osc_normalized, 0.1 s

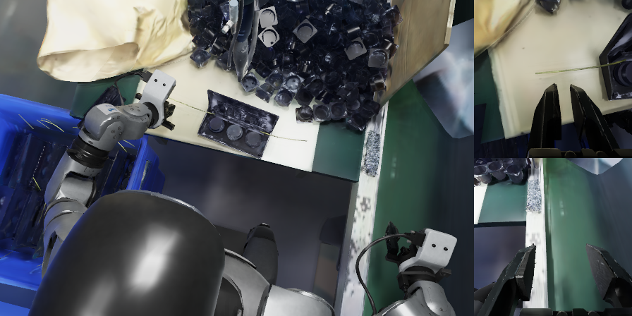R 169 -384 110, 76 -4 -64, -4 -100 1, 56. L 330 182 76, 57 -10 -81, -25 -97 -6, 14. Camera 92 -47 757, 22 6 -97, 24 -97 -1

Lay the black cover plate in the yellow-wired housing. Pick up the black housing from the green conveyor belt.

[-0.086, -0.052, -0.007, 0.003, 0.016, -0.068, -0.41, 0.007, 0.066, 0.011, 0.026, 0.010, -0.007, 0.65]
